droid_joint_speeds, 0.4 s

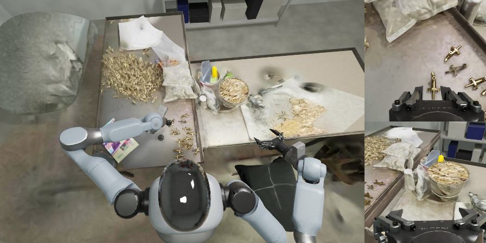R joints -128 50 109 123 50 -34 -51, 305 -441 260, 75 33 -58, 41 -91 1, 103. L joints 144 45 -99 -114 -128 32 -46, 477 78 94, 37 -21 -91, -50 -87 -1, 33. Camera 17 -1 1219, 37 -1 -93, -5 -100 -1

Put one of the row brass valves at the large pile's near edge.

[0.00, 0.00, 0.00, 0.00, 0.00, 0.00, 0.00, 0.00, 0.08, 0.06, 0.03, 0.05, 0.08, -0.07, 0.03, 0.68]
